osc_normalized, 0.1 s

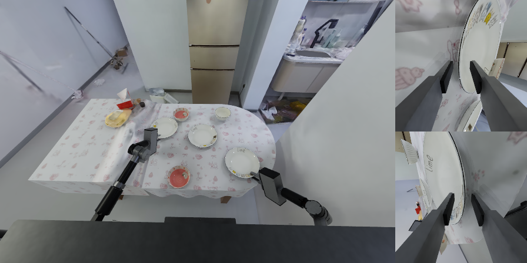R 428 -296 33, 65 37 -66, -57 -34 -75, 25. L 686 284 35, 73 -12 -67, 66 -11 74, 24. Base. Camera 144 2 775, 63 2 -78, 2 -100 -1

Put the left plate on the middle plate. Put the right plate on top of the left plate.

[0.000, 0.000, 0.000, 0.000, 0.000, 0.000, 0.50, 0.000, 0.000, 0.000, 0.000, 0.000, 0.000, 0.49, 0.000, 0.000, 0.000]
